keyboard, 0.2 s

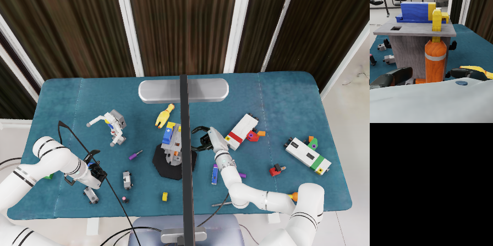R 22 1059 522, -95 25 19, 20 -1 98, 55, tips -12 90 130, -26 134 150, -24 69 86, -40 74 74, -55 78 62. L -314 982 416, 20 41 89, -15 91 -39, 48, tips -11 88 129, 3 131 152, 10 72 83, 28 75 80, 45 79 71. Camera 1238, -1 87 49, 100 1 0

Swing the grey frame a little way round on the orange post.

R> d17 r15 s16 q8 l2 z26 thumb -1 -4 3 index 0 6 0 L> z6
